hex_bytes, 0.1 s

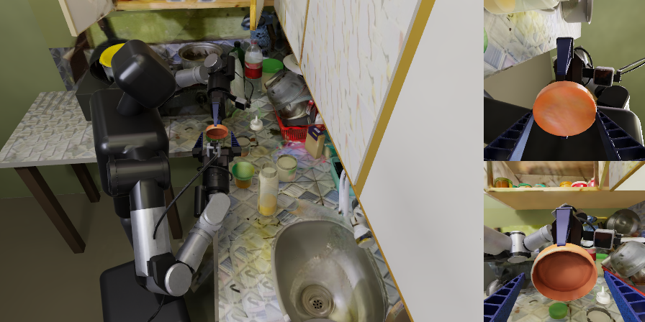R -94 728 896, -4 -34 94, 100 0 4, 103. L -95 722 911, 4 35 -94, 1 -94 -35, 80. Camera 986, 0 69 72, 100 1 0

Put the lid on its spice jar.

80080080080080080000283E76283D8AF7EF7839F0
